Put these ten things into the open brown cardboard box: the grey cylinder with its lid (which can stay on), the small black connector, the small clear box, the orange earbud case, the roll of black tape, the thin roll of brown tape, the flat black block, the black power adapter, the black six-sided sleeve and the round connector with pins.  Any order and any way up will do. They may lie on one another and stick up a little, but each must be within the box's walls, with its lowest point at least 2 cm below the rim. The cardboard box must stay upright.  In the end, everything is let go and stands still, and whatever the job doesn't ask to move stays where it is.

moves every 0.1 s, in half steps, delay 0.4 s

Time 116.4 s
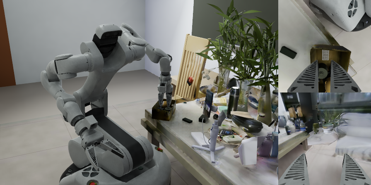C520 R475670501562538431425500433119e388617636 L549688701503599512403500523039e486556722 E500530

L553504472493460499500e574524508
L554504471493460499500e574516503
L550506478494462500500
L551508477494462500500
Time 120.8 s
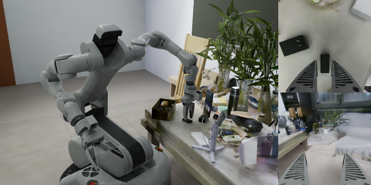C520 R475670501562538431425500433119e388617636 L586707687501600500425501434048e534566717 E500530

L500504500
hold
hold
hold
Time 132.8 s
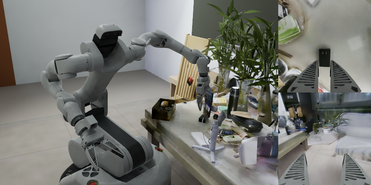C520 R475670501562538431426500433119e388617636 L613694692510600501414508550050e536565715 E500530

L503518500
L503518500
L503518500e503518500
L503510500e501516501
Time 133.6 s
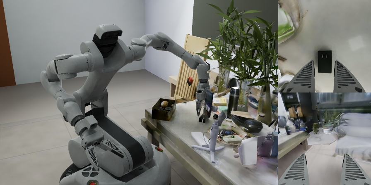C520 R475670501562538431426500433119e388617636 L614704691510600500414508550066e540569714 E500530

L499512501
L500506503
hold
hold
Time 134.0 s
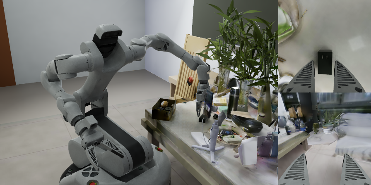C520 R475670501562538431426500433119e388617636 L614706691509600501414508550066e541570714 E500530

hold
L500500500500500500495
L500500500500500500495
L500500500500500500492
L500500500500500500492
L500500500500500500492
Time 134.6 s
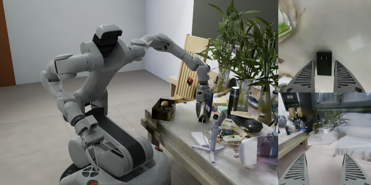C520 R475670501562538431426500433119e388617636 L614707692509600501414508550065e541571713 E500530

L500500500500500500492
L500500500500500500492
L500500500500500500492
L500500500500500500492
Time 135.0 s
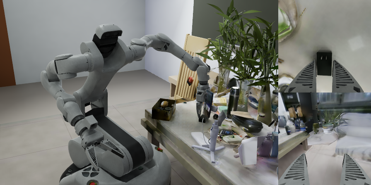C520 R475670501562538431426500433119e388617636 L614707692509600501414508550051e541571713 E500530

L500500500500500500495
L500500500500500500495
L493480502500500503506
L486460503
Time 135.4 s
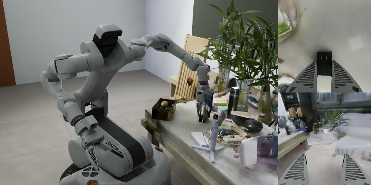C520 R475670501562538431426500433119e388617636 L614707692509600501414508550046e541571713 E500530

L490446499
L494444500500500500500
L496466499
L493492499
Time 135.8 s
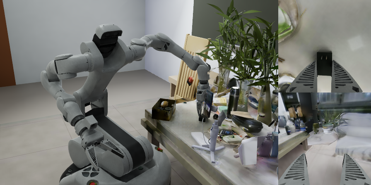C520 R475670501562538431426500433119e388617636 L614703692509600501414507550046e540569714 E500530

L493500499
L493500499
L493500499
L494500497
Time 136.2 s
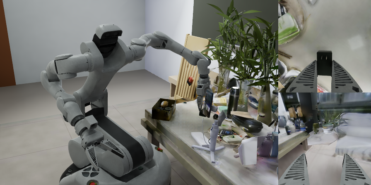C520 R475670501562538431426500433119e388617636 L614695692510600501414508551046e537567716 E500530

L496500499
hold
hold
hold
hold
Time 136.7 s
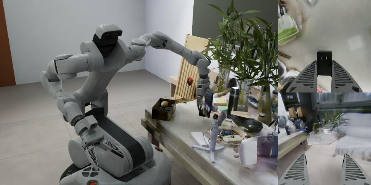C520 R475670501562538431426500433119e388617636 L613696692509600501414507550046e535566716 E500530

L473464505499498501500
L449426511500494503500
L433438517501492501500
L429466519501492499500
L435478514500494500500e440464512
L438484514499494499500e444464508
L430494517501494499500
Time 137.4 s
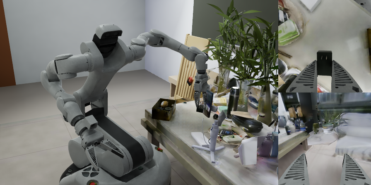C520 R475670501562538431425500433119e388617636 L605686692508600501413507548046e528562719 E500530

L430498517501492499500
L431498516500492500500
L431498518501494499500
L441498517501494499500
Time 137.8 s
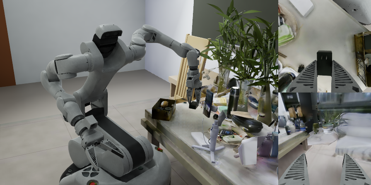C520 R475670501562538431425500433119e388617636 L592682694509600501411507545046e515557722 E500530

L441498517501494499500
L436500520501494499500
L450500516
L451498518501496499500
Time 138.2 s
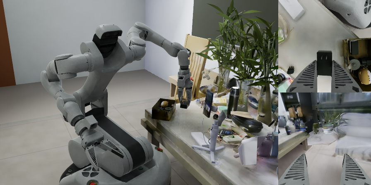C520 R475670501562538431425500433119e388617636 L578682696508600501409507540046e503553722 E500530

L441500519501496499500e427500490
L433500523501496499500e420504486
L437498518499496499500
L445498515500496497500
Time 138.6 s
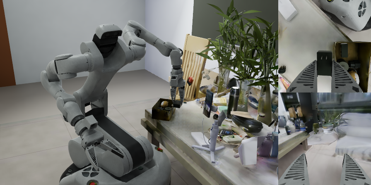C520 R475670501562538431425500433119e388617636 L567682699509600501407507537046e491551721 E500530

L450498516501496499500
L462502511
L476506508e461520492
L487514505500500497500e470528500
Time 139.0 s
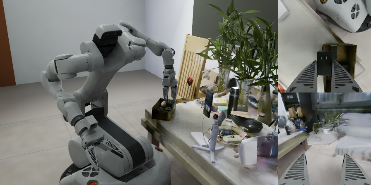C520 R474670501562538431425500433119e388617636 L554682702509600502406508533046e478550718 E500530

L496520499
L500520500
L503520500
L504522501
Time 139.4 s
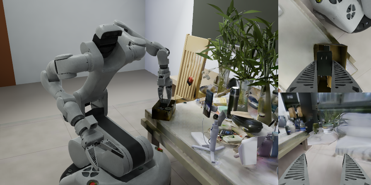C520 R474670501562538431425500433119e388617636 L547684704509600502405507532046e471550715 E500530

L506524503
L506524500
L506524500
L506526497
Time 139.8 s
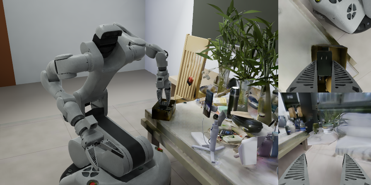C520 R474670501562538431425500433119e388617636 L546688703509600502406508532046e470554716 E500530

L506526497
L506522497
L506518497
L506516497
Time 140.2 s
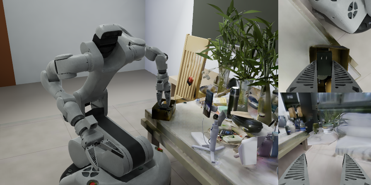C520 R474670501562538431425500433119e388617636 L546692703509600502405508532046e472557718 E500530

L504514498
L503512500
L500512500
L500512500503500500500
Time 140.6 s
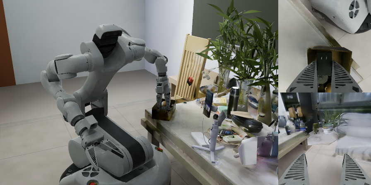C520 R474670501562538431425500433119e388617636 L546696702509600502405508532046e473559719 E500530

L501510501
L504506498
L504502498
L504500501
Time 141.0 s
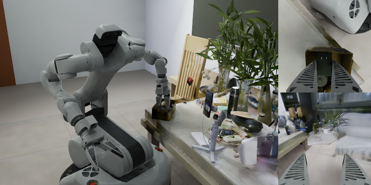C520 R474670501562538431425500433119e388617636 L545698702509600502405508531046e473560720 E500530

hold
hold
hold
hold
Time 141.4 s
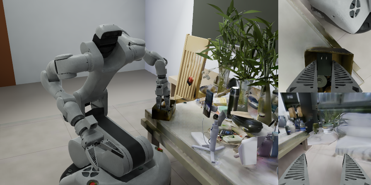C520 R474670501562538431425500433119e388617636 L545699702509600503405507531046e474561720 E500530

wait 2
L500498500499502501514
L500496500499502501512
L493480499500500503508
L489464500
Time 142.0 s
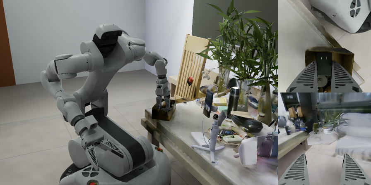C520 R474670501562538431425500433119e388617636 L546699702509600503405508532046e474561720 E500530

L507444498
L527432497500502500500
L548450495500506497500
L559472492500506497500
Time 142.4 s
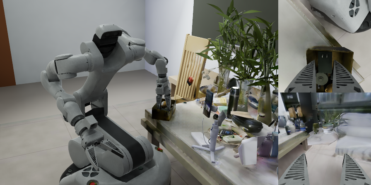C520 R474670501562538431425500433119e388617636 L546695702509600503406507533056e474559720 E500530

L569482490498506496500
L544490491e539492508
L545498492500504497500e546492509
L559500495501504496500
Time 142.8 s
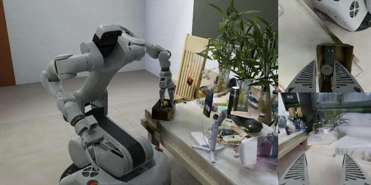C520 R475670501562538431425500433119e388617636 L555685702510599504407508536056e476555719 E500530

L572500493501506496500
L575500490498508496500
L575502490498508496500
L567502489498508496500e561502505
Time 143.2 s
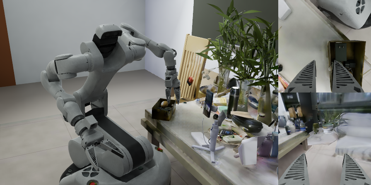C520 R475670501562538431425500433119e388617636 L566684702513599504408511539056e485555722 E500530

L569500487500508494500e561500502
L570500491501508496500
L559502492500506497500
L560502490500508497500
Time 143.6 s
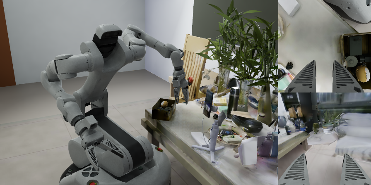C520 R475670501562538431425500433119e388617636 L581684701517598503411514543056e496558724 E500530

L569500490500508494500
L552500491501506496500
L553502492501508496500
L566502493500508494500
